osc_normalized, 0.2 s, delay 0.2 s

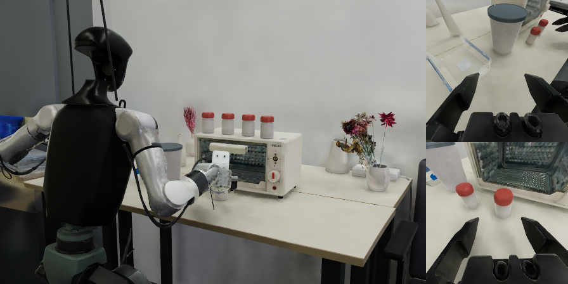R 281 -187 56, 77 50 -40, 52 -85 -6, 69. L 241 227 114, 63 -58 -52, -66 -75 3, 74. Camera -730 -816 412, 83 53 -18, 54 -84 0

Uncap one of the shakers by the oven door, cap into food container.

[-0.005, 0.173, -0.037, 0.030, -0.077, -0.059, -0.64, 0.123, -0.272, 0.153, -0.039, -0.031, -0.299, -0.66]
